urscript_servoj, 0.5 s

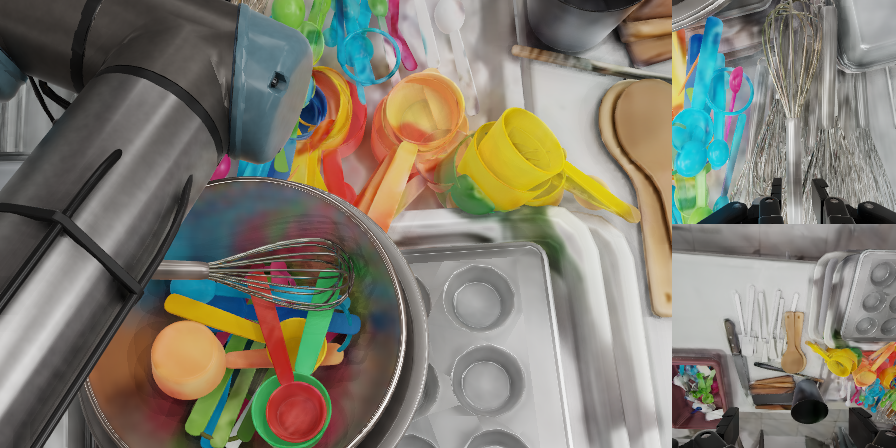R joints 45 -127 109 -94 -70 -42, 374 -360 423, 49 1 -87, -2 100 -1, 88. L joints 63 -59 78 -115 -89 -12, 702 105 147, 11 -3 -99, 25 97 0, 28. Camera 278 -19 864, 32 -1 -95, -6 -100 -1
servoj([0.7883, -2.2132, 1.9090, -1.6423, -1.2156, -0.7360]) # right
rq_move(0) # right
servoj([1.1039, -1.0378, 1.3631, -2.0108, -1.5470, -0.2166]) # left
rq_move(174) # left

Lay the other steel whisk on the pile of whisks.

servoj([0.9644, -1.2894, 1.4292, -1.8035, -1.3870, -1.0562]) # left
rq_move(158) # left
